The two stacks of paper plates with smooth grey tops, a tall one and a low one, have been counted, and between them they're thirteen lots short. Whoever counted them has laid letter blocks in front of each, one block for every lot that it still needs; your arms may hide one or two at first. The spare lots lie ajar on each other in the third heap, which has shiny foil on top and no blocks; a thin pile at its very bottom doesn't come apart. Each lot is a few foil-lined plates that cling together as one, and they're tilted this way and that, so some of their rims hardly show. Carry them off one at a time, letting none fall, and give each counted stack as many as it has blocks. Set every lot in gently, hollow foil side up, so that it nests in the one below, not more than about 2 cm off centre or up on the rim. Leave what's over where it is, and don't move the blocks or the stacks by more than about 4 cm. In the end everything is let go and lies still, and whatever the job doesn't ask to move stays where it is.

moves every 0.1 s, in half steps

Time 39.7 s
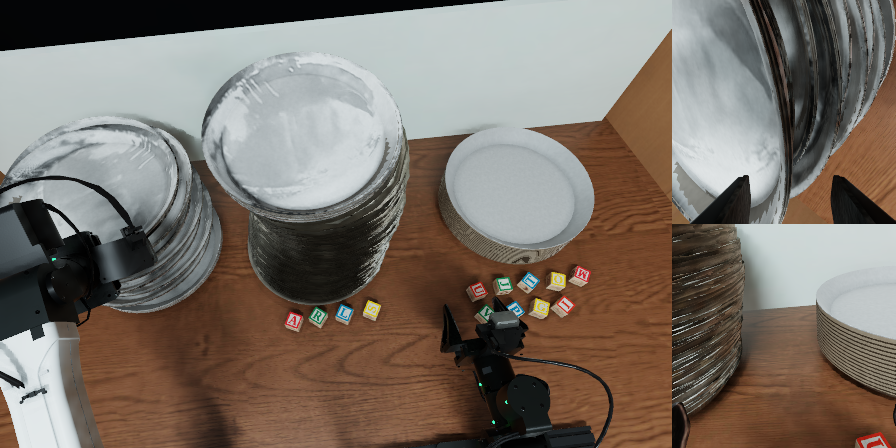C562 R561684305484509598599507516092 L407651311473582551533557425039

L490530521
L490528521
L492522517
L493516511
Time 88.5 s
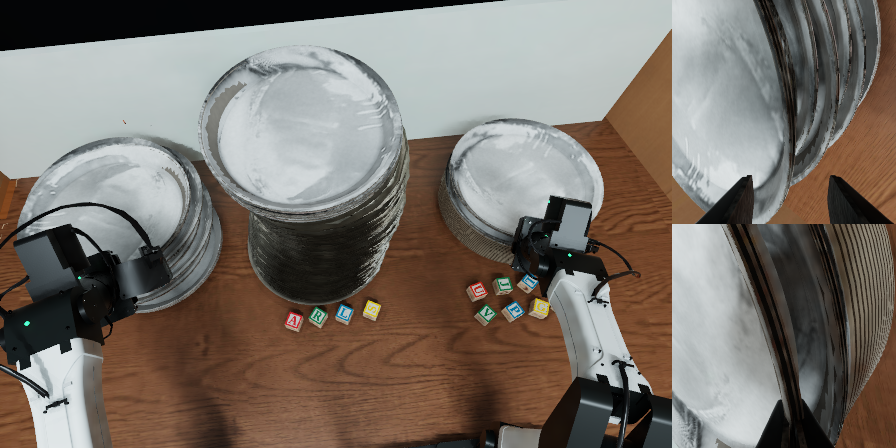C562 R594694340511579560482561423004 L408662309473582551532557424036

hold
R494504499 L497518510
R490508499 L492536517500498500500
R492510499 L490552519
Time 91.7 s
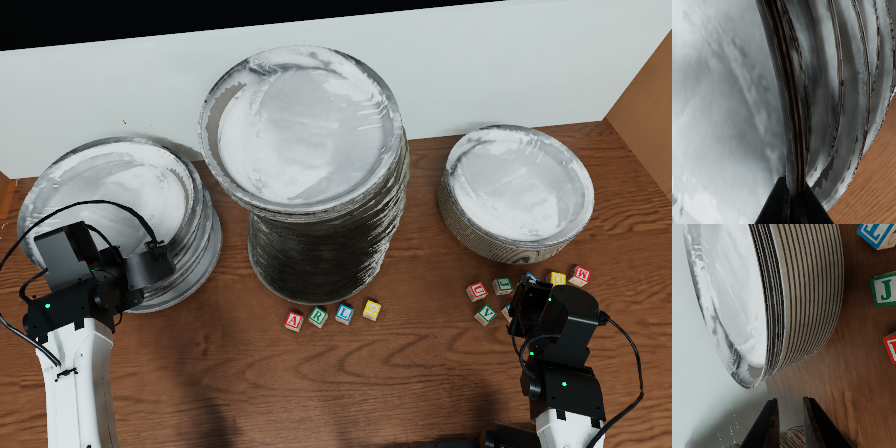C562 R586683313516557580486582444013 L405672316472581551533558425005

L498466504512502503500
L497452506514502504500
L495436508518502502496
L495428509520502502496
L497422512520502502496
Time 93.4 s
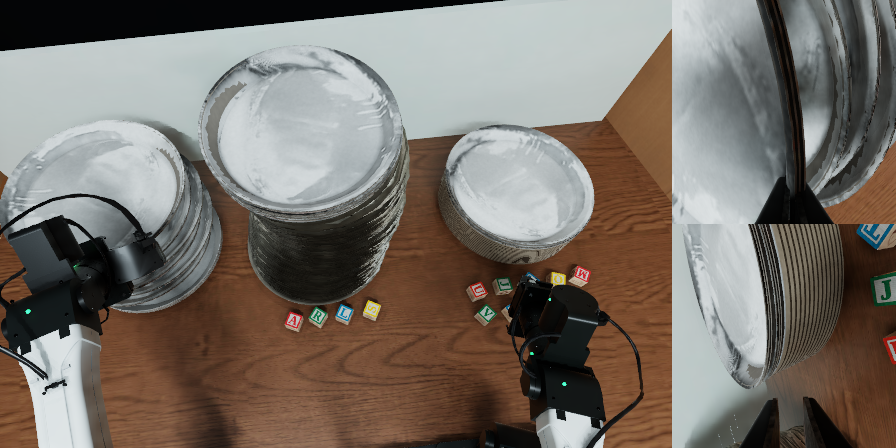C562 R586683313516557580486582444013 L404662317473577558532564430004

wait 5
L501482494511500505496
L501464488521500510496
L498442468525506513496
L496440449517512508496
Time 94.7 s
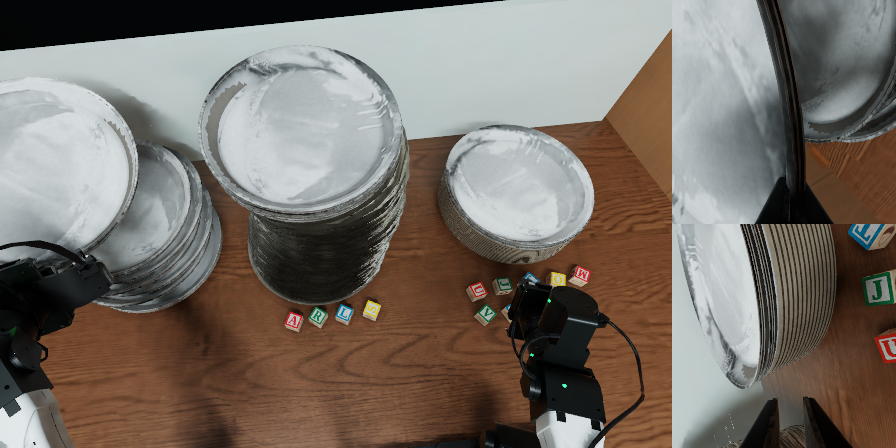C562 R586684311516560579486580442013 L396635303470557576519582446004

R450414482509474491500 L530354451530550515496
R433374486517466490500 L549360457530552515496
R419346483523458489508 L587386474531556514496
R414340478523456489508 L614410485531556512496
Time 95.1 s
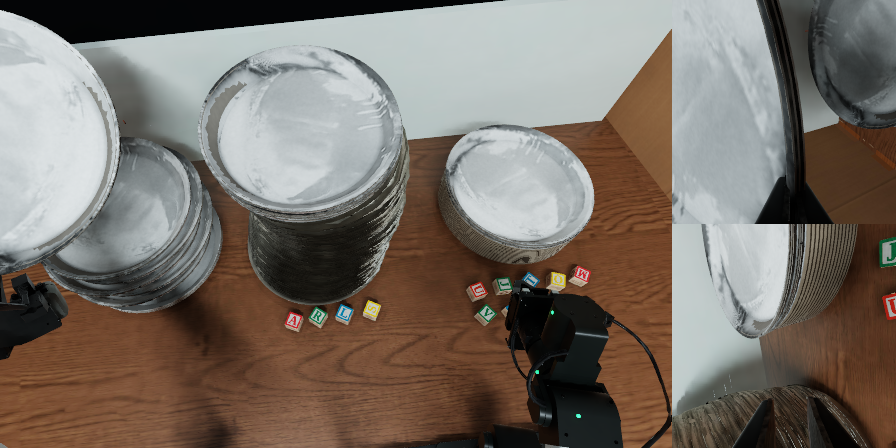C562 R576669306506557582499582443019 L402611294480540590499591459004

R408340474521454488507 L647452496521556506496
R409342470519454488500 L667474501513552506496
R411342468519454488506 L676500510506548505496
R415348470517456488500 L665528518500542502496
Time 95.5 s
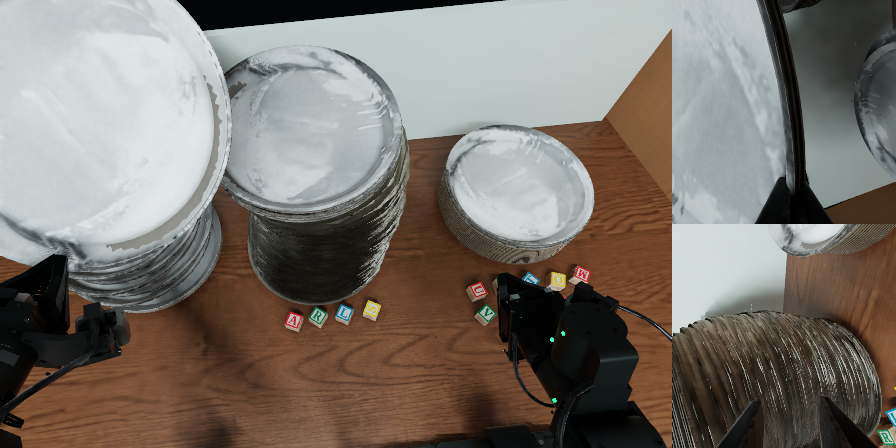C562 R561646300485551585519586452027 L432601293507527596478594475004

R417354471518460486506 L640546530492530499496
R421356471518462486500 L621556536486518498496
R425356471517466488505 L604558544484508500496
R431356472517468488500 L593558549483502504496
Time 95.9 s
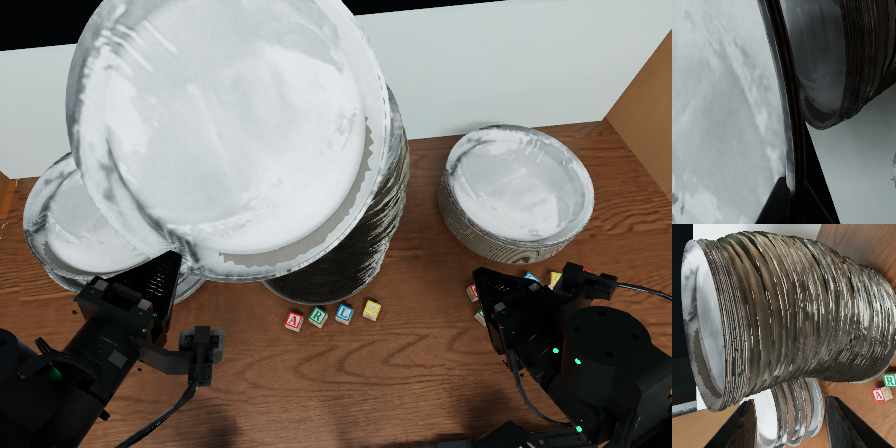C562 R547626294467548582534586463033 L458602294530525592469594485004

R430362476517470488505 L575554549485494506496
R432368480517472490500 L565550550483492508496
R435408505517480494500 L547548546479486510496
R437444527515484496500 L538540536479482508496
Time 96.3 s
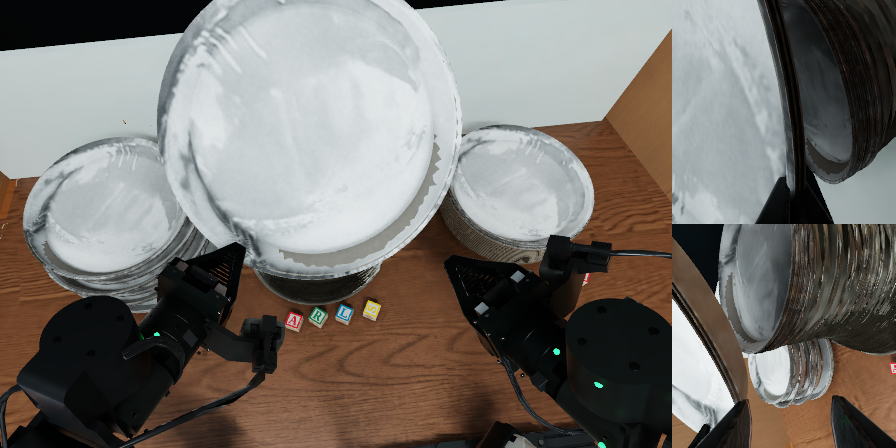C562 R534606291454545576547586477038 L476608299537533587462591481004

R454484535509490495500 L515524524485482504496
R462500534506492499500 L496512514492482501496
R478502518504494500500 L487504509496484500496
R487506509 L493510507496488500496
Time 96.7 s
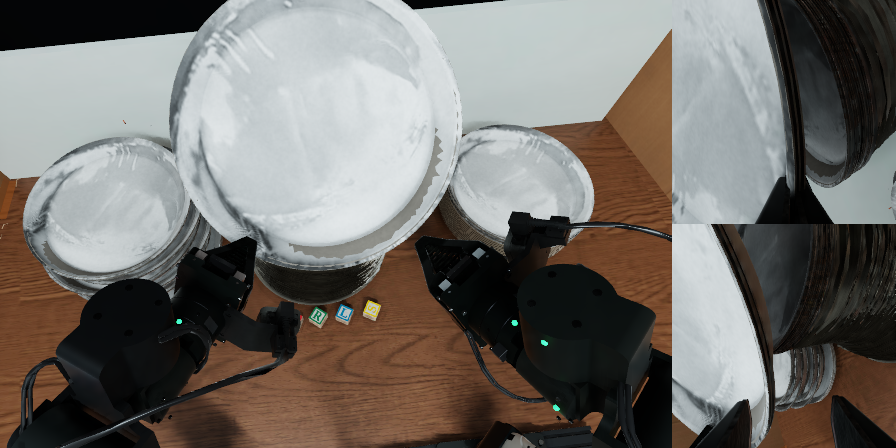C562 R528607296453545576550585481038 L477608300532536588462590477004

R494496501 L497516508494492499496
R494494501 L499518508494494501496
R496494502 L499518508494494501496
R496494502 L501516508496496502496
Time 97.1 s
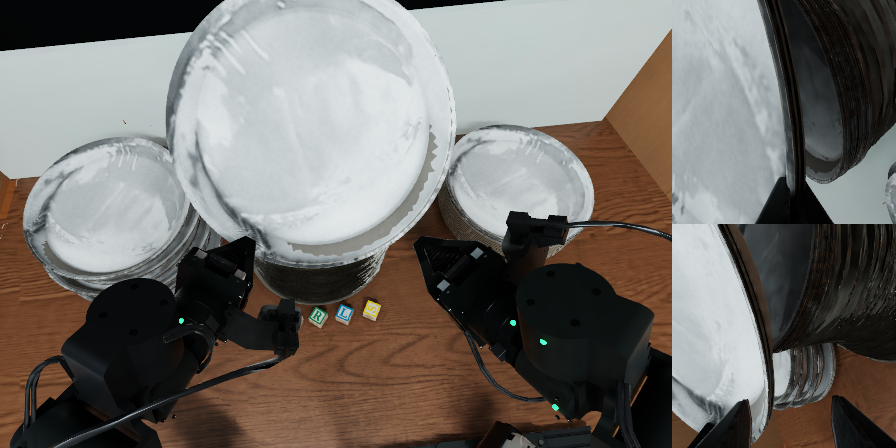C562 R527607296452545576550585481038 L476609301530537588463590475004

R496494502 L501512506
R496496502 L500510504
L502510502
L502510502
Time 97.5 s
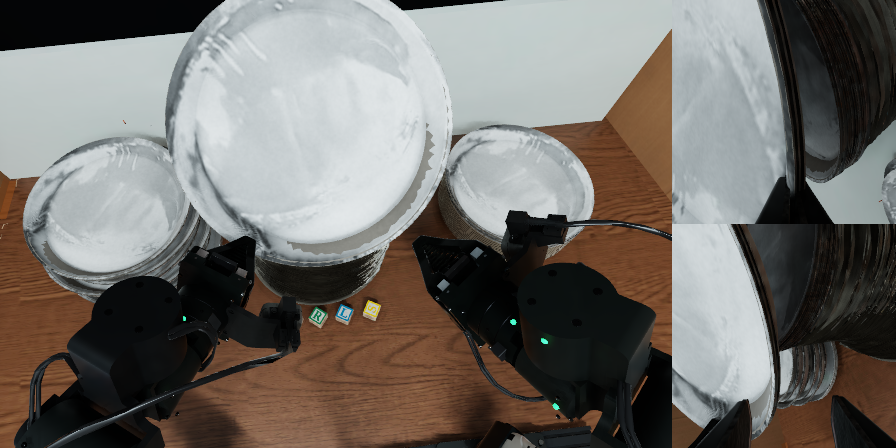C562 R527607296452545575550585482038 L476610301529537588463589474004

L502506502
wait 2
R502496500
R502496498
hold
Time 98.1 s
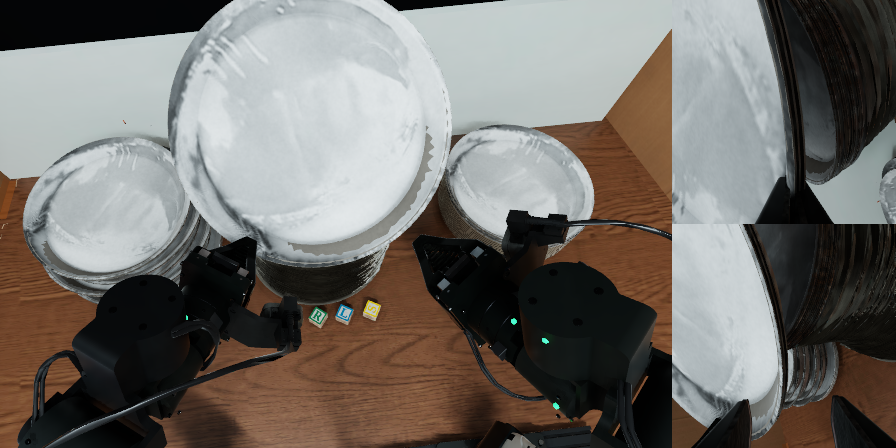C562 R527607296452544575549585482038 L476610301528538588463589474004

hold
R496504522506498499500
R491510545514496498500
R482532550507496493500
R478546538499494490500
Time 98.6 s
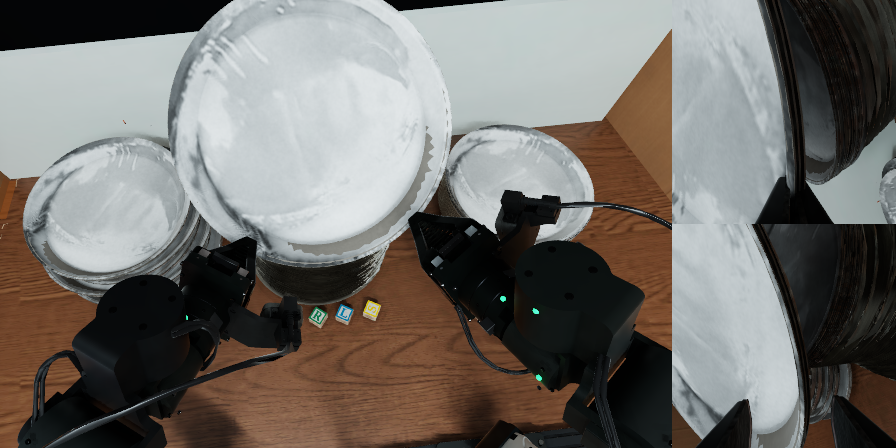C562 R526606304452538579548587488038 L476610301528538588463589474004

R475536527497494492500
R477532526495496493500
R482528520495496493500
R486526515494498495500
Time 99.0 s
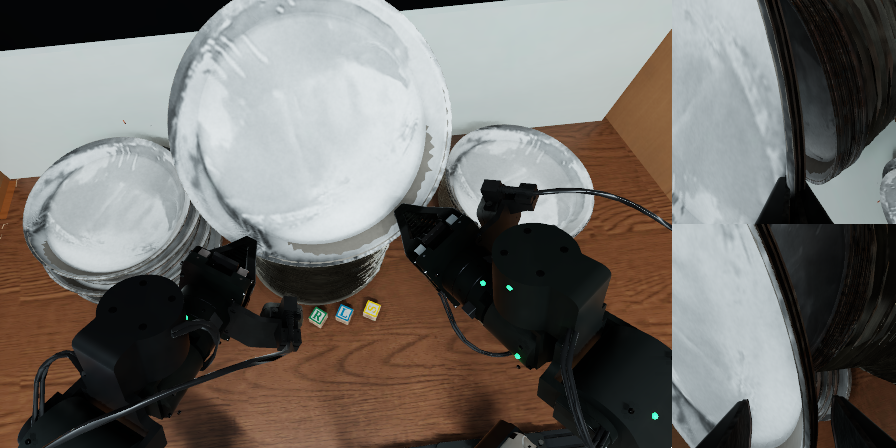C562 R523608307451538578549586488038 L476610301528538588463589474004

R491522507496498496500
R495520506
R496522504494500495500
R496520504494500495500
R498520504494500495500
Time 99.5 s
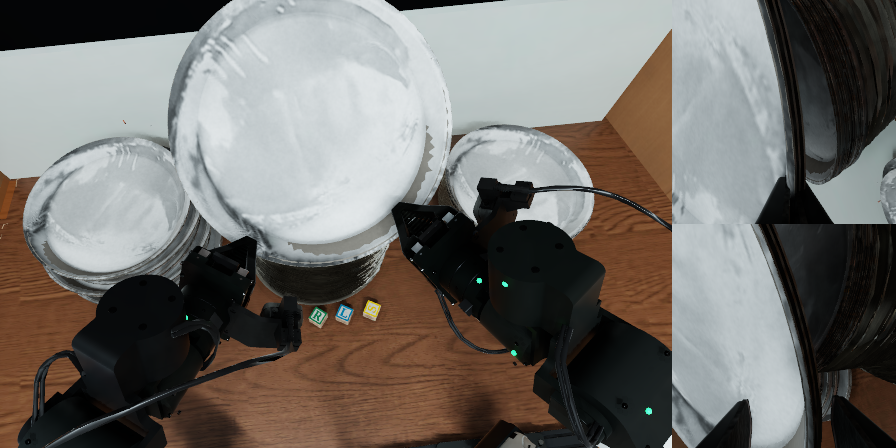C562 R522608308451539578549586489038 L476610301528538588463589474004

R498518504
R500514502
R500510500
R500506500
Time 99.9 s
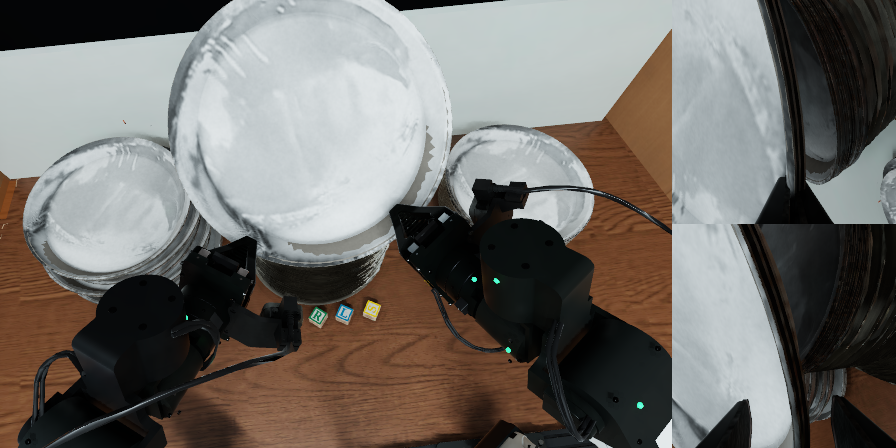C562 R522610308451540577550585487038 L476610301528538588462589474004

hold
hold
R500500500500500500468
R500500500500500500468
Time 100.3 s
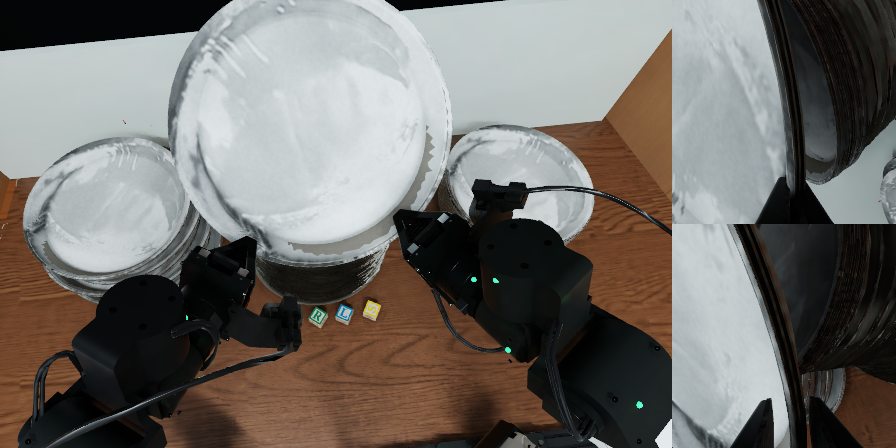C562 R522610308451541577551585487012 L476610301528538588462589474004

R500500500500500500487
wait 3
R500500500502500500506
hold
hold
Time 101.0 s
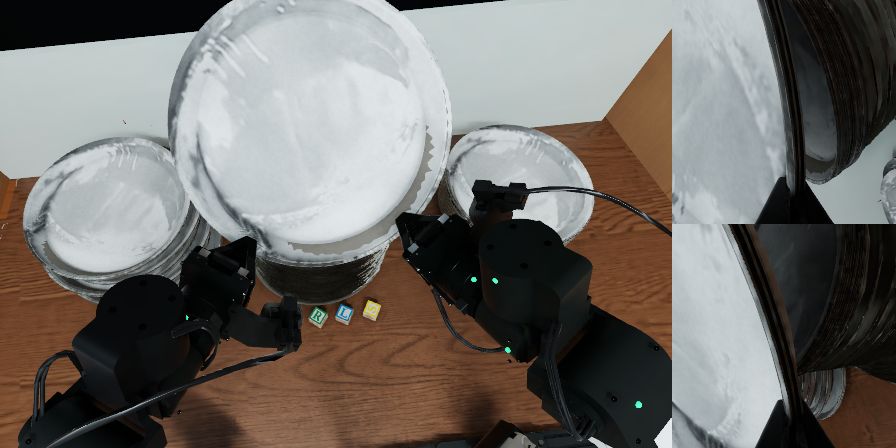C562 R522611308451541577550585487005 L476610301528538588462589474004

hold
hold
R500498500500500500490 L500500498500500500528
L500500498498500500528
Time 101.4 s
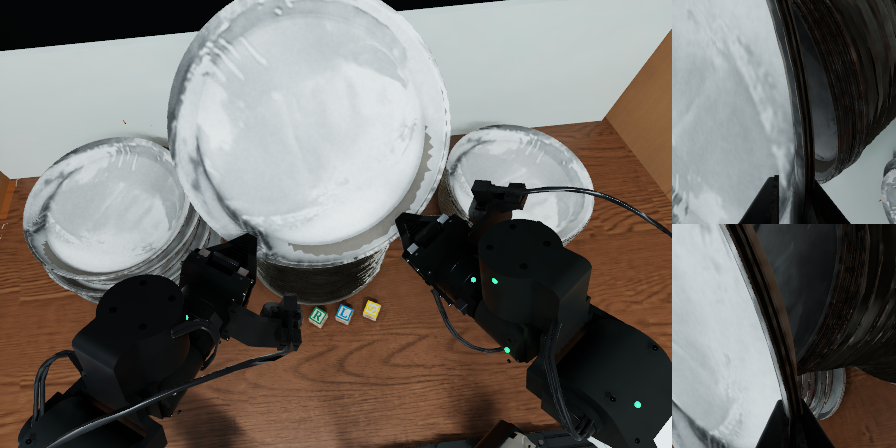C562 R522611308451541577551585487004 L476610302528538588462589474022

L500500498498500500518
R500494498
R500494498
R502494498
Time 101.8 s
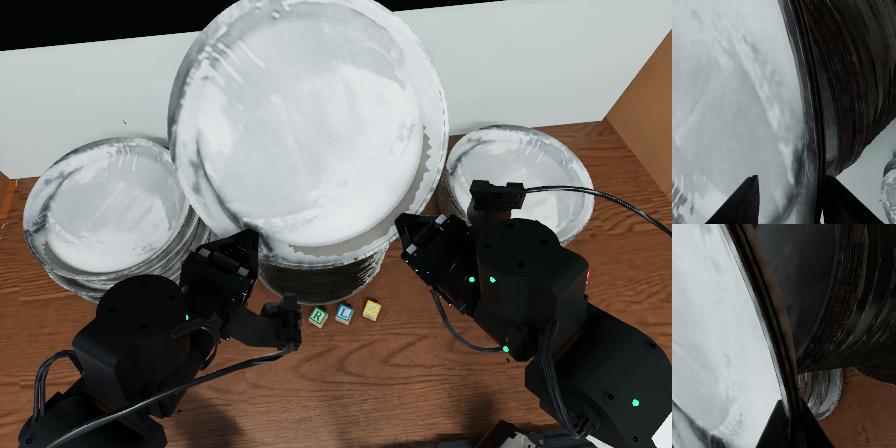C562 R522611308451541577552585487004 L476610302528538588462589474031

R502494498 L494492481
R502494498 L488482464
R502494498 L482468444
R502494498 L476458431507500495500
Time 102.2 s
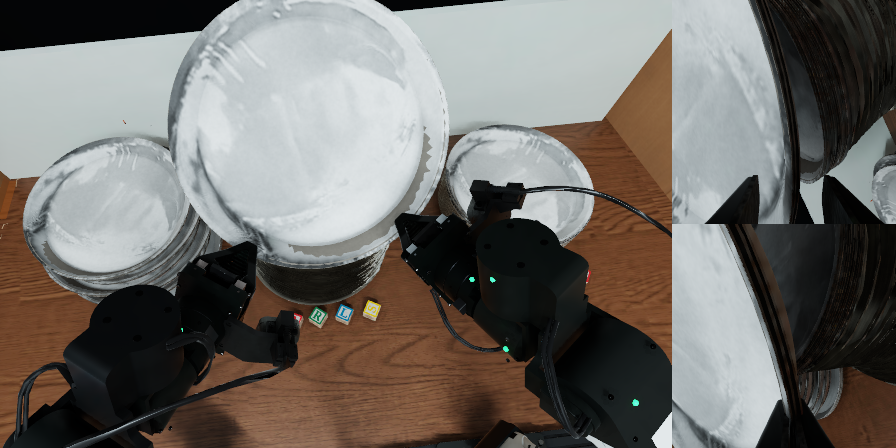C562 R522611308451541577551585487004 L476610296529542586460587471031

R520492504 L451470432503486488500
R539492510 L432490442500472484500
R569486514498506504496 L415536486492458479500
R584480505496508504496 L404574528487448476500
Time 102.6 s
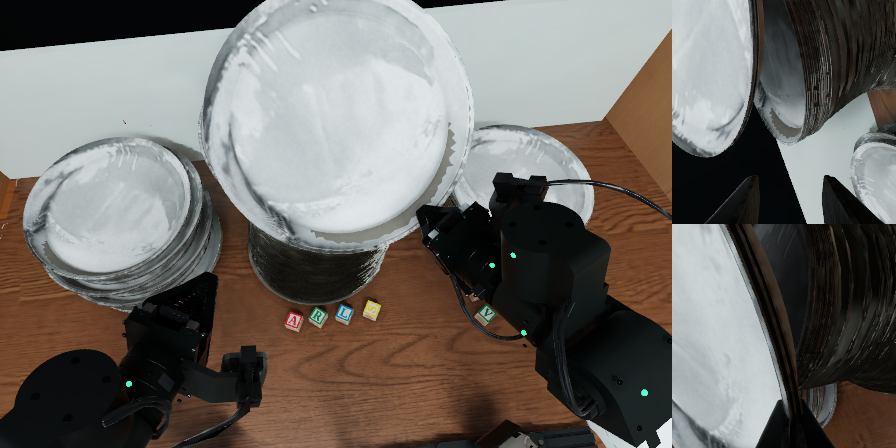C562 R531613312458545578550584478004 L464609288520539590472590467031

R606470502493514507496 L402608551481448476500
R616462505495516511496 L415624561477454473500
R623472516491518511496 L421624556477458471496
R620488524487516511496 L422618552479458469500
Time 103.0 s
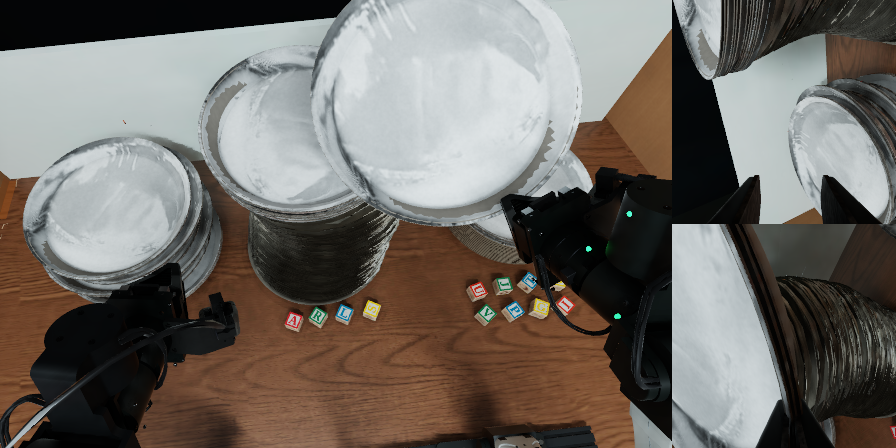C562 R557610314474551582538584461004 L447628298496548588495588452029

R617502533487514511496 L420616551481458468500
R614512541487514511496 L418618553481456468500
R608528542487516511496 L417626555479454468500
R606542546487518509496 L415628555479452468500
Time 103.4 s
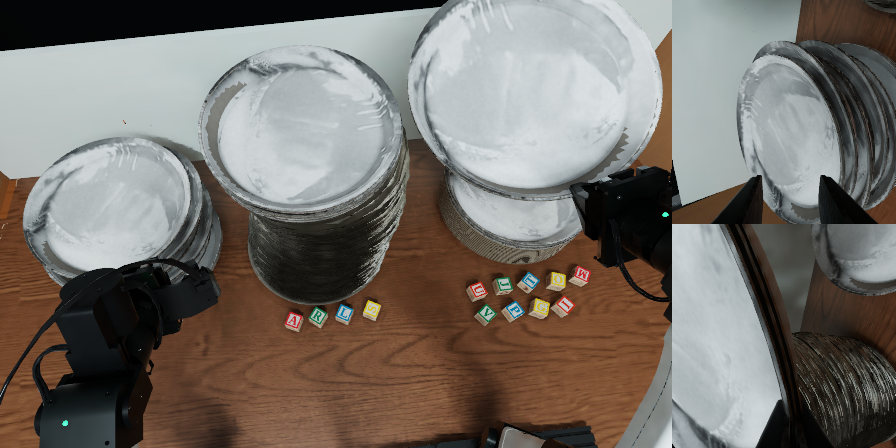C562 R581616321485559579523580444004 L432646308482558580520582446028

R593570549487522509496 L418624551481452470495
R585596552485524508496 L420616547483452472495
R561630549479528510496 L435602541484456478500
R548644540477536511496 L445596538486462482500
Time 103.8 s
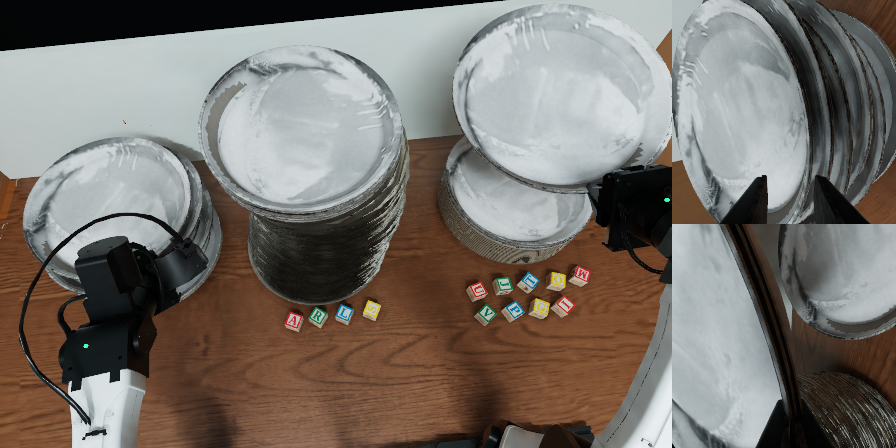C562 R595633330494566575511575435004 L422663318475568569543572445023

R521650531477538509496 L461576528491472489500
R497646524479538508496 L468564521495482493500
R483642522481538508496 L477542505496488498500
R485644523481542508496 L482530496496492500500
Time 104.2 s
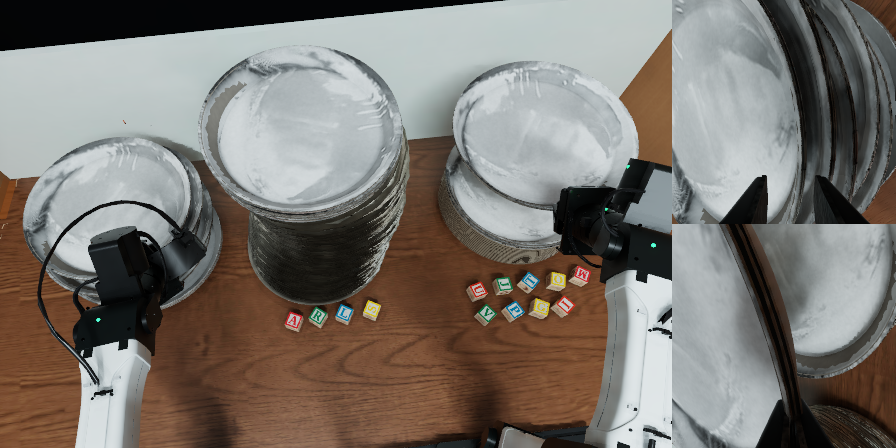C562 R594659336502574567496567426004 L419671322473570566549569447023

R492640521481540506496 L487520492498494500500
R498638520483536504496 L489518493498494500500
R506628515488524503496 L489518493498494500500
R508620505490516501496 L489516493
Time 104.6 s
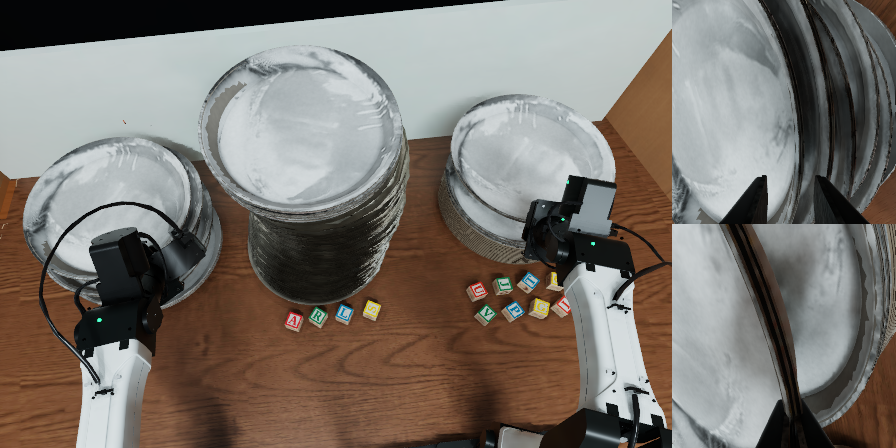C562 R593680340510578562483562424004 L418672322472570566550569448023

R504592498492508499496 L491512493
R498572496494504499496 L494506495
R496544498
R494528497
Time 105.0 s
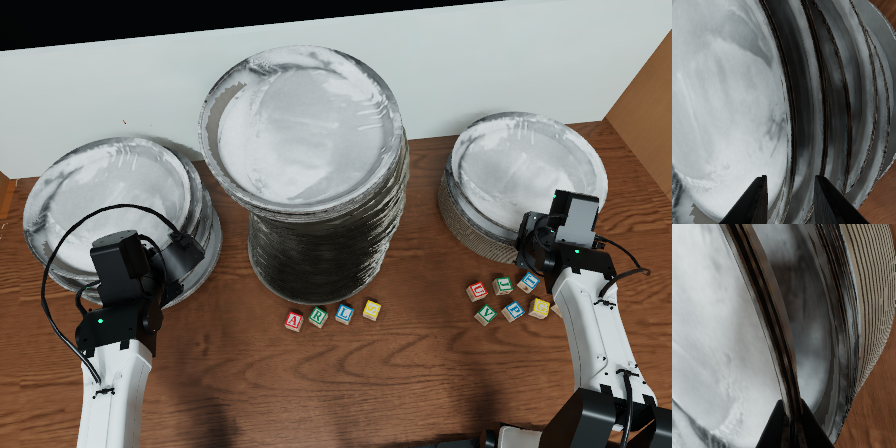C562 R594689340511579560480561423004 L417673321471571565551569448023

R494516499
R494514499
R494514499
R494516499
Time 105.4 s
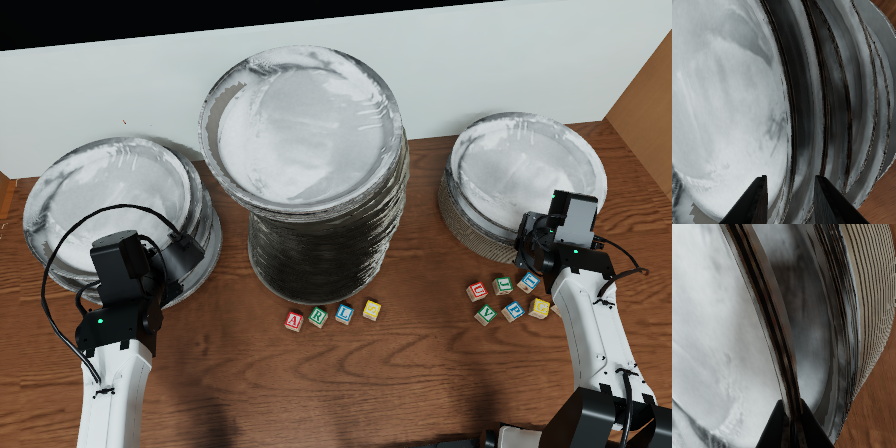C562 R594689340512579560480561423004 L417673321471571565551569448023

R496514498
R498510498
hold
hold
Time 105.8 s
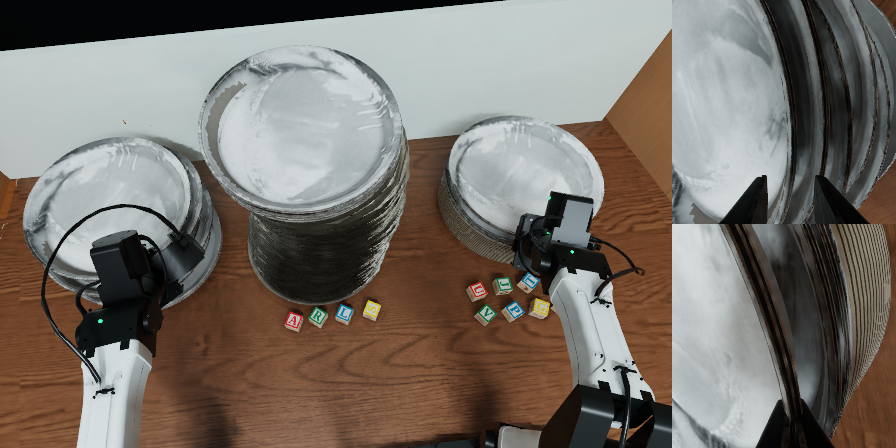C562 R593691340512580559481560423004 L417673321471571565551569448023

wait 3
R502506500 L495508511
R502510502 L487516523
R502514500 L487528529
R502512498 L489544529494500497500
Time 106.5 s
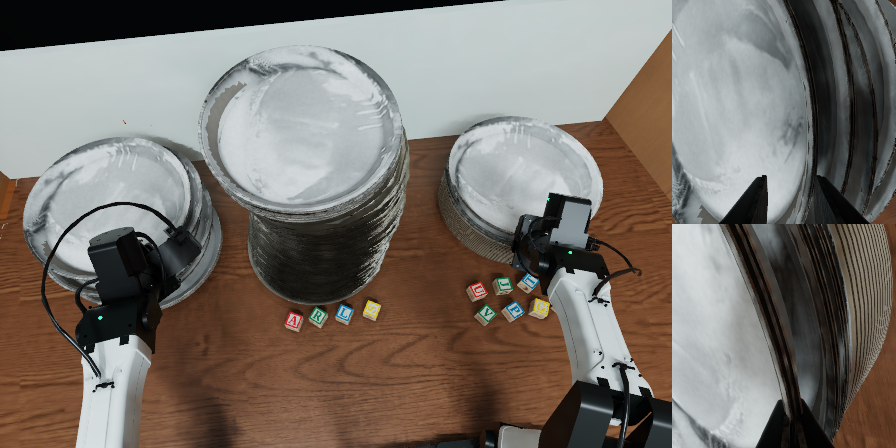C562 R594692340512580559481560423004 L415674324469568567551571451023

R500506498500498500514 L491546525492500497500
R500498498500498500509 L492542521492500497500
R499482492500498500506 L494536519494502497500
R498468486 L494534517
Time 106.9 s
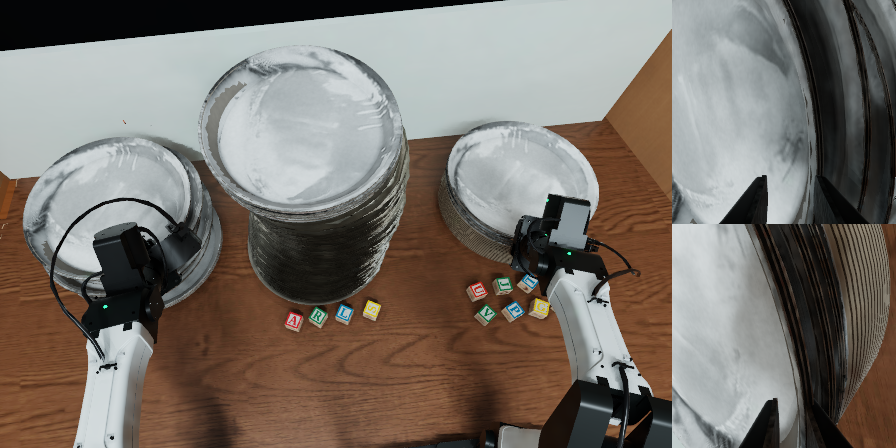C562 R594693340512580559480560422013 L413677328469568566551571451023

R495446469502498498500 L499534512494502497488
R493420459508498497500 L503534508494502497488
R487414436529498493500 L505530507494504497494
R482424411541498491500 L505524507494504497500
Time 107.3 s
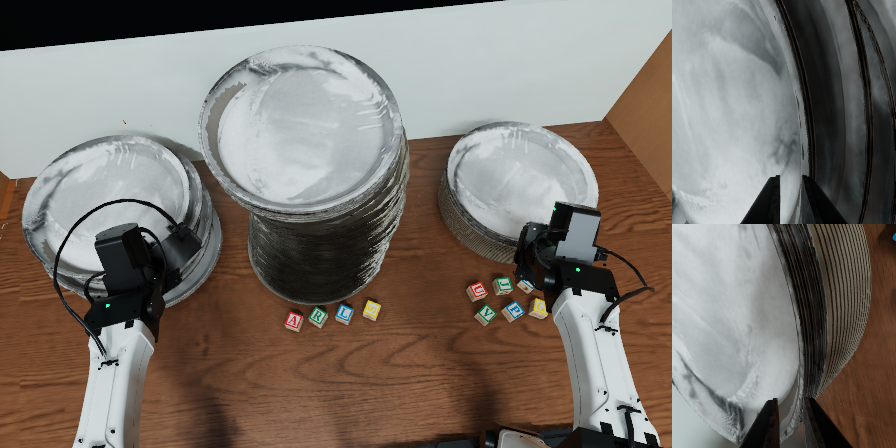C562 R591684332513576564482565427013 L413679328469568566551571451012

R478460393537500492500 L505524507494502497500
R479484397533500494500 L505524507494502497500
R487498420525500495500 L506524505494502497500
R491502437519500496500 L505524507494502497500
